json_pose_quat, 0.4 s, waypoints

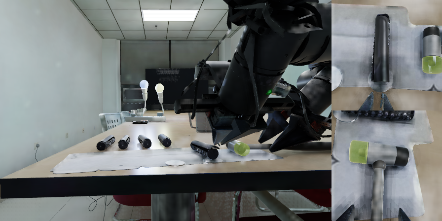R 391 -216 24, 5 70 -71, 98 11 18, 40. L 296 -93 43, 69 15 -70, 22 -98 1, 6. Camera -46 -13 97, 100 2 -2, 2 -100 -1
{"right": {"position": [0.391, -0.216, 0.024], "rotation": [0.222, -0.590, -0.711, -0.311], "gripper": 0.040}, "left": {"position": [0.296, -0.093, 0.043], "rotation": [0.038, -0.918, -0.102, -0.382], "gripper": 0.006}}

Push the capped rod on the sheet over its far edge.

{"right": {"position": [0.391, -0.218, 0.030], "rotation": [0.221, -0.594, -0.713, -0.300]}, "left": {"position": [0.296, -0.093, 0.039], "rotation": [0.039, -0.918, -0.100, -0.382]}}
